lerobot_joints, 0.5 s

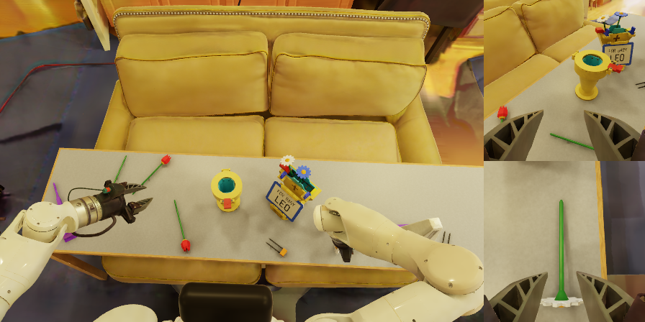R joints 27 -29 -57 -114 -172 -50 -61, 320 -364 265, -1 -35 -94, -100 2 0, 29. L joints 53 23 -33 -113 -76 2 -42, 397 279 468, 52 -63 -58, -78 -63 0, 43. Camera 12 -34 1450, 46 2 -89, 4 -100 -1
{"right_j1.pos": 26.8, "right_j2.pos": -29.1, "right_j3.pos": -57.1, "right_j4.pos": -114.1, "right_j5.pos": -172.0, "right_j6.pos": -50.0, "right_j7.pos": -60.8, "right_grip.pos": 34, "left_j1.pos": 52.7, "left_j2.pos": 22.7, "left_j3.pos": -32.9, "left_j4.pos": -112.7, "left_j5.pos": -76.2, "left_j6.pos": 1.8, "left_j7.pos": -41.6, "left_grip.pos": 51}

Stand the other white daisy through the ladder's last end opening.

{"right_j1.pos": 22.9, "right_j2.pos": -31.3, "right_j3.pos": -59.4, "right_j4.pos": -110.9, "right_j5.pos": -167.4, "right_j6.pos": -48.7, "right_j7.pos": -52.5, "right_grip.pos": 35, "left_j1.pos": 52.7, "left_j2.pos": 22.7, "left_j3.pos": -32.9, "left_j4.pos": -112.7, "left_j5.pos": -76.2, "left_j6.pos": 1.8, "left_j7.pos": -41.6, "left_grip.pos": 52}
